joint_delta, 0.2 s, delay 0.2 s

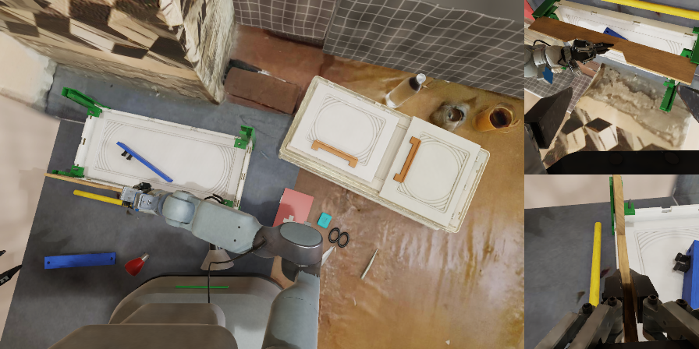R joints -32 79 -54 75 30 -14 -6, 332 278 156, 18 80 -57, 97 -22 0, 9. L joints 46 28 69 -100 80 29 -54, 153 470 363, 54 -53 -65, 28 84 -46, 101. Camera 303 -199 1137, 9 2 -100, 0 -100 -2

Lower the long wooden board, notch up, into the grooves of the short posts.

R485531486406486562486491 L500500500500500500500499
